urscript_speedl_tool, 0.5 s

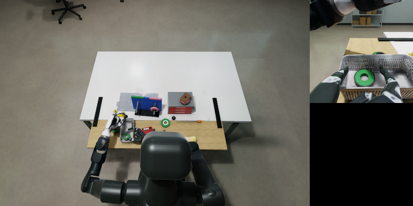R -198 1186 491, -96 26 0, 0 0 100, 59, tips 8 82 176, 8 158 189, -5 90 119, -23 94 124, -42 95 121. L -207 1010 535, 97 -20 16, -22 -33 92, 29, tips -14 109 165, -14 164 173, 1 110 113, 22 112 112, 38 116 113. Camera 1257, -1 85 53, 100 1 0

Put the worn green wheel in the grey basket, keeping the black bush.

speedl(in_tool([0.026, 0.000, -0.008, 0.00, 0.00, 0.00]), a=5) # right
rq_move(69) # right
set_thumb([0.000, 0.000, 0.000]) # right
set_index([0.000, 0.000, 0.000]) # right
set_middle([0.000, 0.000, 0.000]) # right
set_ring([0.000, 0.000, 0.000]) # right
set_little([0.000, 0.000, 0.000]) # right
speedl(in_tool([0.000, 0.000, 0.000, 0.00, 0.00, 0.00]), a=5) # left
rq_move(255) # left
set_thumb([0.000, 0.000, 0.000]) # left
set_index([0.000, 0.000, 0.000]) # left
set_middle([0.000, 0.000, 0.000]) # left
set_ring([0.000, 0.000, 0.000]) # left
set_little([0.000, 0.000, 0.000]) # left
